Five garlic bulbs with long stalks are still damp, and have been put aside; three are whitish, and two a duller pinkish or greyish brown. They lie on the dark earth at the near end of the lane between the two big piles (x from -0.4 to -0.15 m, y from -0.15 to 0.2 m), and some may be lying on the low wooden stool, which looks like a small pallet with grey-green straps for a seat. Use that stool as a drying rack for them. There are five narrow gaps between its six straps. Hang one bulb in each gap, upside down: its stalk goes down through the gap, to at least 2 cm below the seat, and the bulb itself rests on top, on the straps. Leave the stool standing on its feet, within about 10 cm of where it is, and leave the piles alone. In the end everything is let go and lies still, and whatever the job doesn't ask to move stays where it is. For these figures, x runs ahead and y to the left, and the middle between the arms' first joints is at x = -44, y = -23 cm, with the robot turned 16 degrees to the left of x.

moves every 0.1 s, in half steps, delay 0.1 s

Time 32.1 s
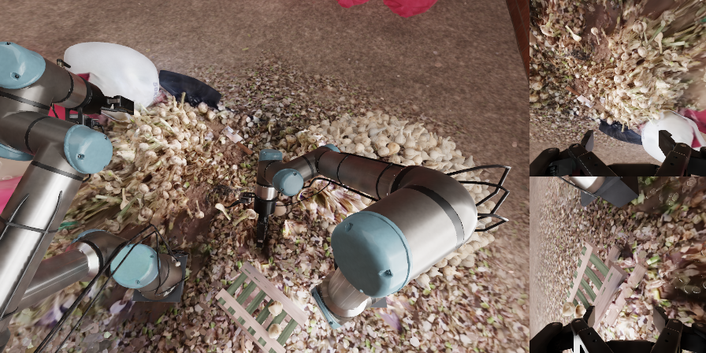C560 R490734320487575435502566575080 L390643388500587550400500501087

R464564691539440618500
R464578686545442617500
R464588684549442617500
R465604657546452602500
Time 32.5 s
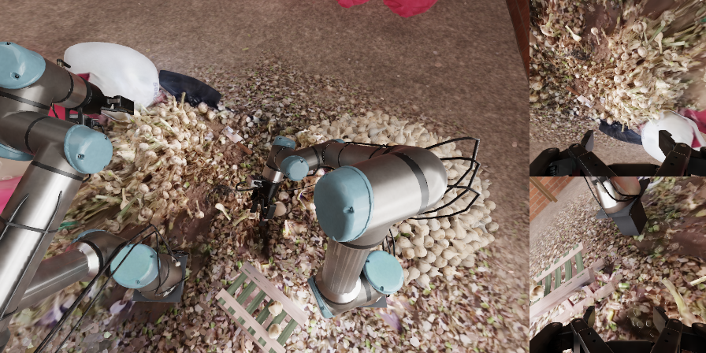C560 R485742346463571440449538577080 L390643388500587550400500501087

R465616632542458588500
R472610587532472562500
R477602549521484540500
R486572524512492520500
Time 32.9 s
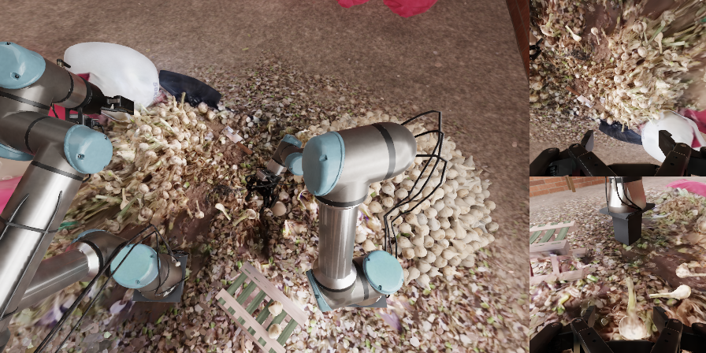C560 R481756360449565444429505570080 L390643388500587550400500501087

R491546511506496510500
R495526504
R498512503
R499506502
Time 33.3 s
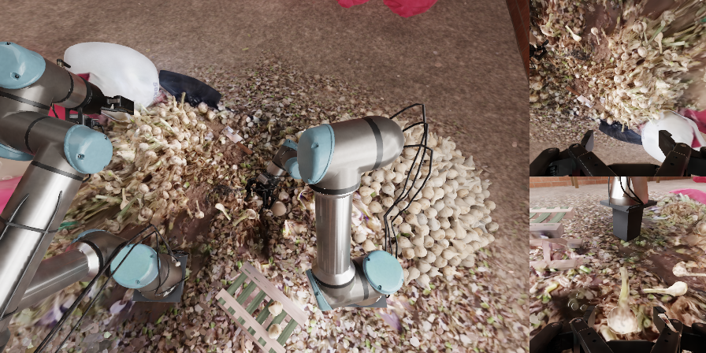C560 R480761361447564444428500569080 L390643388500587550400500501087

hold
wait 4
R501506498
R499512497
R497520496
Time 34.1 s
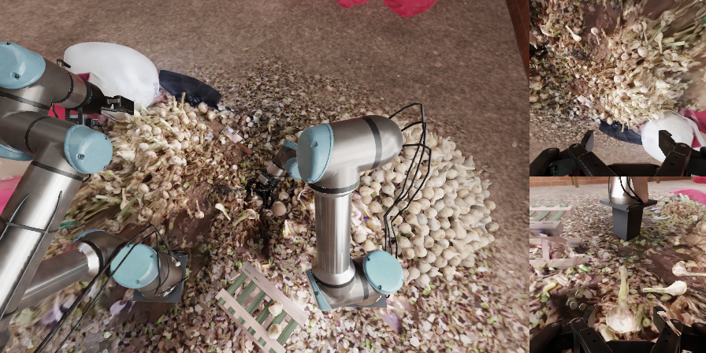C560 R480762362447564445428500569080 L390643388500587550400500501087

R497526494500502500500
R497528494
R495530493
R495530493
